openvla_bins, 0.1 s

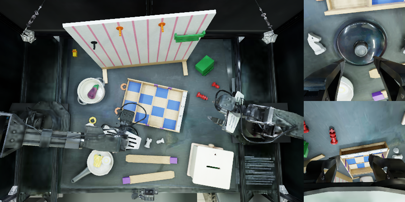R 254 37 726, -55 -6 83, -37 91 -18, 59. L -122 159 769, -3 9 100, 97 25 1, 45. Camera 855, 1 -11 -99

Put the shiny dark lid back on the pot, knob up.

128 128 128 128 128 128 255 128 128 128 128 128 128 199
